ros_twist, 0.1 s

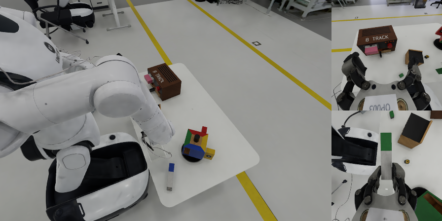R 370 -104 130, -8 62 -78, 99 13 1, 28. L 399 239 220, 95 -10 -29, -10 -99 0, 120. Camera 281 -559 865, 24 57 -78, 92 -39 0

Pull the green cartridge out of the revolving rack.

right_twist: {linear: {x: 0.060, y: 0.012, z: -0.089}, angular: {x: 0.06, y: 0.01, z: 0.26}}
right_gripper: {position: 0.012}
left_twist: {linear: {x: 0.000, y: 0.000, z: 0.000}, angular: {x: 0.00, y: 0.00, z: 0.00}}
left_gripper: {position: 0.120}
